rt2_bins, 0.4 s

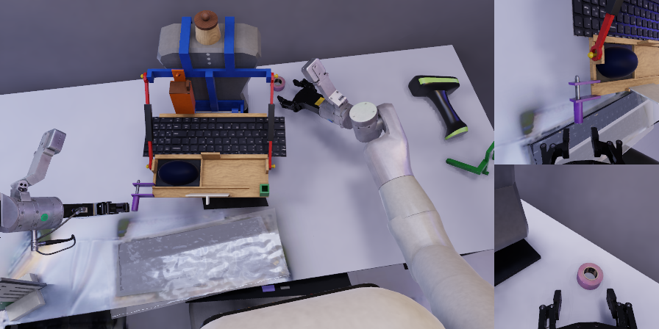R 646 -213 46, 78 45 -45, 55 -82 13, 60. L 376 256 141, 15 -55 -82, -21 -83 51, 28. Camera 124 29 848, 38 -9 -92, -22 -98 0

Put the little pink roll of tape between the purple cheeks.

0 137 128 125 138 143 121 31 128 128 128 128 128 128 150
